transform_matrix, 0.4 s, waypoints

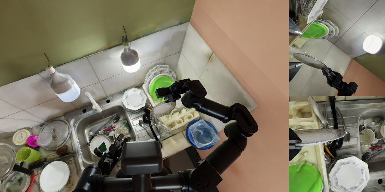R 452 -171 300, 6 28 -96, 96 24 13, 4. L 264 116 161, 77 -58 26, -61 -54 58, 48. Camera 15 -22 1194, 47 -1 -88, -5 -100 -2
right matrix: -0.267 0.962 0.062 0.452 0.931 0.241 0.275 -0.171 0.250 0.132 -0.959 0.300; gripper: 0.004
left matrix: 0.200 -0.609 0.767 0.264 0.610 -0.535 -0.585 0.116 0.767 0.585 0.264 0.161; gripper: 0.048

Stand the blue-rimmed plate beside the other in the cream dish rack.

right matrix: -0.324 0.910 0.259 0.463 0.945 0.300 0.129 -0.243 0.040 0.286 -0.957 0.281; gripper: 0.000
left matrix: 0.197 -0.610 0.767 0.264 0.610 -0.536 -0.583 0.116 0.767 0.583 0.267 0.161; gripper: 0.050
